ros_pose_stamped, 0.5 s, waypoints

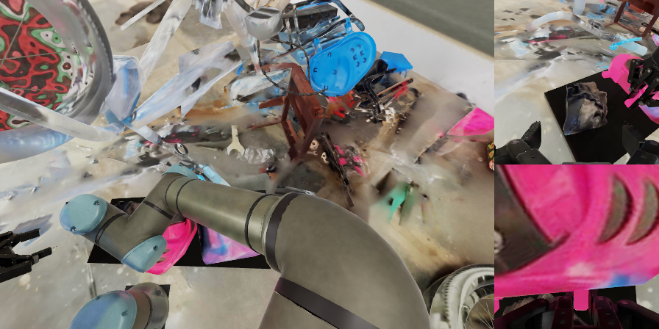R 205 331 49, 2 10 -99, -98 21 0, 18. L 181 543 146, 53 -55 -64, -56 -80 22, 88. Camera 80 -11 759, 47 -1 -88, -2 -100 0
right_pose: {position: {x: 0.2053, y: 0.3315, z: 0.0490}, orientation: {x: -0.628, y: 0.777, z: 0.031, w: 0.041}}
right_gripper: {position: 0.0176}
left_pose: {position: {x: 0.1810, y: 0.5429, z: 0.1455}, orientation: {x: 0.878, y: -0.228, z: 0.360, w: 0.219}}
left_gripper: {position: 0.0876}

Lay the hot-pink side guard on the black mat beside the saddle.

right_pose: {position: {x: 0.2055, y: 0.3255, z: 0.0218}, orientation: {x: -0.628, y: 0.776, z: 0.031, w: 0.040}}
right_gripper: {position: 0.0000}
left_pose: {position: {x: 0.1810, y: 0.5428, z: 0.1455}, orientation: {x: 0.878, y: -0.228, z: 0.360, w: 0.219}}
